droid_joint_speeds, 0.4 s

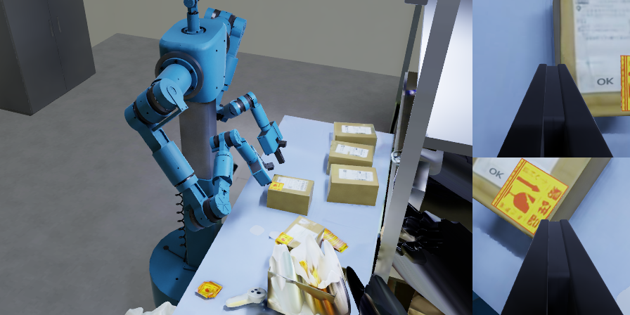R joints 131 -76 -2 122 16 -86 -107, 315 -87 158, 36 36 -86, 50 -85 -15, 0. L joints -76 -113 161 -111 46 104 -43, 340 63 164, 47 -9 -88, -7 -100 6, 0. Torso joints 351. Base. Camera 589 -1613 1330, -21 80 -56, 97 26 0

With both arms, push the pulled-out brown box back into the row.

[-0.02, 0.05, 0.00, 0.02, -0.05, 0.02, -0.02, 1.00, 0.01, -0.01, 0.01, 0.02, 0.00, 0.00, -0.01, 1.00, 0.000, 0.000, 0.000, -0.005]
